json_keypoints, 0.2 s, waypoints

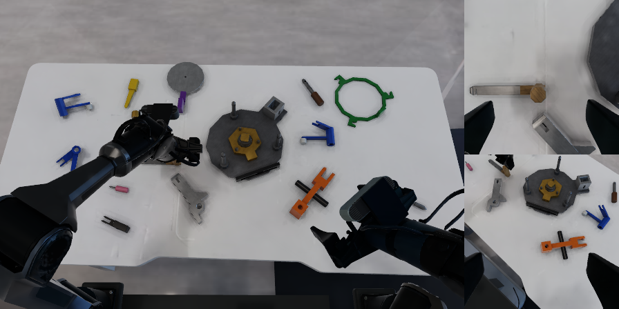R 150 -166 284, 48 41 -77, 66 -75 1, 99. L 337 160 86, 28 0 -96, 1 -100 0, 89. Camera 2 1 852, 40 2 -92, 2 -100 -1
{"right": {"points": [92.3, -215.3, 376.8, 110.8, -120.7, 283.7, 189.1, -210.6, 284.3]}, "left": {"points": [303.2, 160.3, 200.7, 337.8, 105.8, 85.8, 336.9, 214.7, 85.5]}}

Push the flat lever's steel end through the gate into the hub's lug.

{"right": {"points": [91.9, -216.4, 378.4, 110.6, -121.3, 285.7, 188.9, -211.8, 285.9]}, "left": {"points": [301.1, 161.6, 194.6, 333.2, 108.2, 78.3, 331.8, 217.9, 79.3]}}
